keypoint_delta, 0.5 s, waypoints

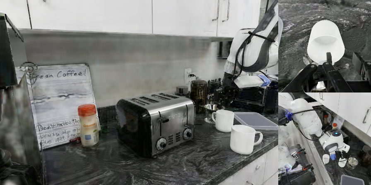R 390 247 768, -8 96 26, -96 -1 -28, 42. Camera 375, -1 21 98, 100 3 0

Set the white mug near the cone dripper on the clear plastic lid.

R488558509503501498495500492
